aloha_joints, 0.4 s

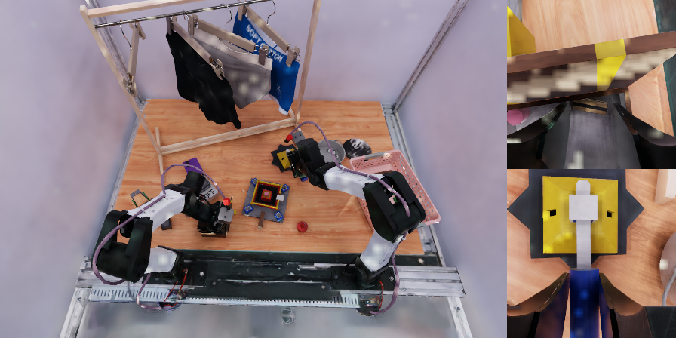R joints 30 101 55 3 9 -1, 393 -109 48, 71 23 -67, 40 -91 11, 26. L joints -15 76 31 -41 45 82, 156 164 25, -13 -71 -69, -99 16 1, 39. Camera -165 40 956, 51 2 -86, 2 -100 -1
[-0.257, 1.318, 0.550, -0.714, 0.794, 1.440, 0.45, 0.529, 1.758, 0.965, 0.055, 0.159, -0.017, 0.30]

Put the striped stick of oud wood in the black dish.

[-0.255, 1.316, 0.546, -0.702, 0.788, 1.443, 0.45, 0.529, 1.758, 0.965, 0.055, 0.159, -0.017, 0.00]
